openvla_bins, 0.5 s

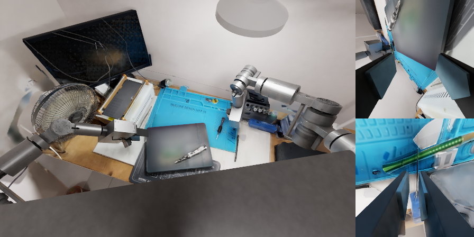R 305 1 847, 32 40 86, 33 -90 29, 12. L -156 71 718, 73 16 67, -67 34 66, 58. Base. Head -9 60. Camera 769, 0 -50 -87

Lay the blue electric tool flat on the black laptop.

131 130 132 128 128 128 37 128 128 128 128 128 128 178 128 128 128 128 128
